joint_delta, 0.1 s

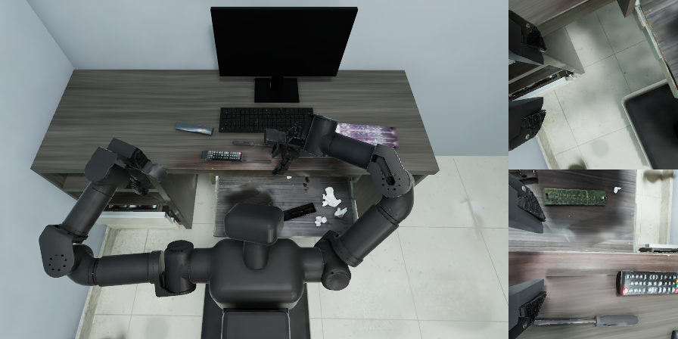R joints 32 -144 -46 -111 -83 33 44, 427 -73 148, 3 41 -91, 100 2 4, 62. L joints 134 82 158 -122 14 4 -104, 320 408 173, 0 0 -100, -91 42 0, 44. Camera -148 3 1159, 48 0 -88, 0 -100 0

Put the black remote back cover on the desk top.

R421555506366529556504501 L500500500500500500500501
